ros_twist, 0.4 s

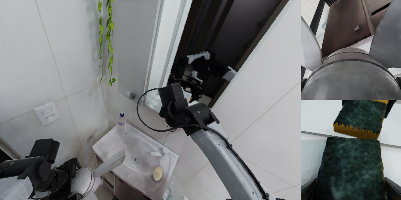R 329 -293 420, 59 -59 -55, -70 -71 1, 70. L 253 118 192, 4 -44 -90, 100 3 3, 93. Camera 48 23 763, 67 -42 -61, -39 -90 19

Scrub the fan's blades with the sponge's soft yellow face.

right_twist: {linear: {x: 0.000, y: 0.000, z: 0.003}, angular: {x: 0.00, y: 0.00, z: 0.00}}
right_gripper: {position: 0.042}
left_twist: {linear: {x: 0.000, y: 0.000, z: 0.000}, angular: {x: 0.00, y: 0.00, z: 0.00}}
left_gripper: {position: 0.074}
